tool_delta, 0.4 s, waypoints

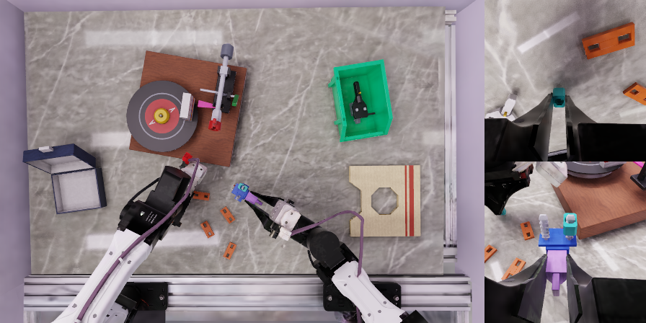R 18 759 -90, -86 12 50, 51 2 86, 20. L -181 828 -120, 6 99 9, 88 -1 -48, 13. Camera 856, -1 100 0, 100 1 0

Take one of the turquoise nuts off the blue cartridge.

R500500500500500500480 L492498508502499500487
